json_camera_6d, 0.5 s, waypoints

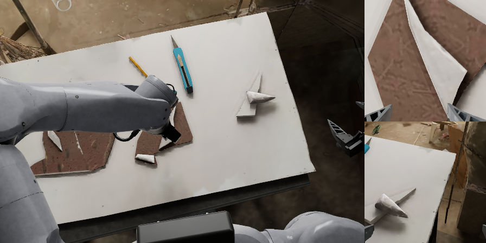R 374 -17 923, -41 -55 72, 86 -51 10, 78. L -66 22 1061, 0 21 98, 77 62 -14, 39. Camera 1118, 0 -21 -98
{"right": {"position": [0.374, -0.017, 0.923], "rotation": [-0.311, -0.663, -0.681, 0.856, -0.507, 0.103], "gripper": 0.078}, "left": {"position": [-0.066, 0.022, 1.061], "rotation": [0.636, -0.755, 0.160, 0.772, 0.621, -0.136], "gripper": 0.039}}

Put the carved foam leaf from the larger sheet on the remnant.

{"right": {"position": [0.374, -0.017, 0.923], "rotation": [-0.311, -0.663, -0.681, 0.856, -0.507, 0.103], "gripper": 0.078}, "left": {"position": [-0.202, 0.018, 1.058], "rotation": [0.993, -0.119, 0.027, 0.122, 0.969, -0.215], "gripper": 0.039}}
